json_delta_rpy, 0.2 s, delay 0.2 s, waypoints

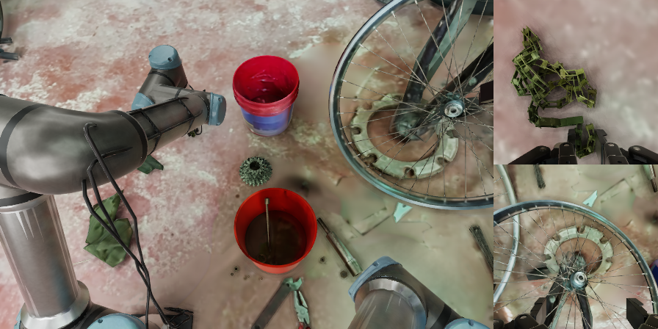R 373 -377 432, 48 -2 -88, 3 100 -1, 88. L 632 281 16, 0 0 -100, 56 -83 0, 25. Camera 5 15 882, 49 8 -87, 2 -100 -8

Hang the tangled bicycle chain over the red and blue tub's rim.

{"left": {"position": {"x": 3.0, "y": 18.2, "z": 44.5}, "rotation": {"roll": 0.2, "pitch": 0.2, "yaw": 0.0}, "grip": 0.00}}
